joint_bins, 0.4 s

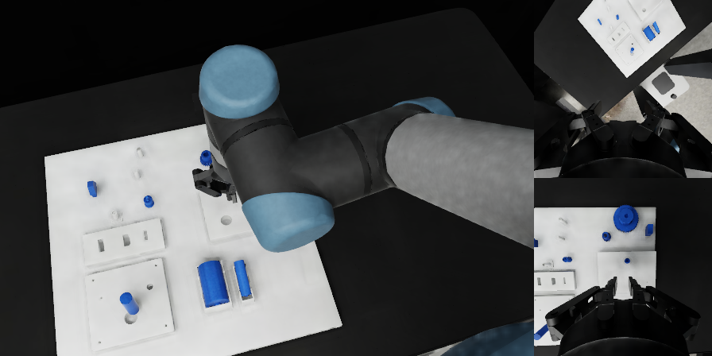R joints -175 -73 118 -143 -92 8, 521 -80 76, 14 -3 -99, -7 -100 2, 24. L joints -205 -117 116 -88 -89 18, 326 249 324, 1 1 -100, -69 -73 -2, 85. Camera 149 6 757, 48 -16 -86, -30 -95 1

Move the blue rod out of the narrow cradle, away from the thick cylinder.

140 110 158 105 125 139 73 128 128 128 128 128 128 255
